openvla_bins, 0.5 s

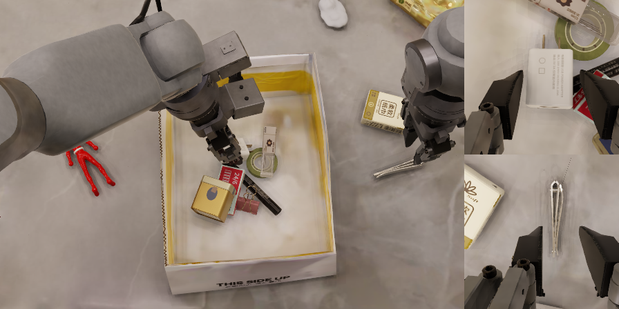R 266 -4 1077, 4 38 92, 31 87 -37, 30. L 1 -9 1116, 29 37 88, 37 81 -46, 47. Camera 1055, 0 -39 -92

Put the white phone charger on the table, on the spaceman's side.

128 126 122 128 128 128 78 128 129 130 128 128 128 121
